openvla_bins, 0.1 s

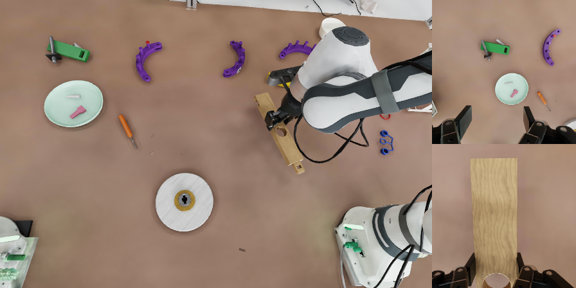R 204 -63 748, -17 40 90, 92 -27 29, 53. L -503 -443 391, -2 45 89, 100 5 0, 71. Camera 706, 10 -39 -92

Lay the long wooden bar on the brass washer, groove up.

115 113 119 124 118 134 35 147 137 135 129 149 116 206
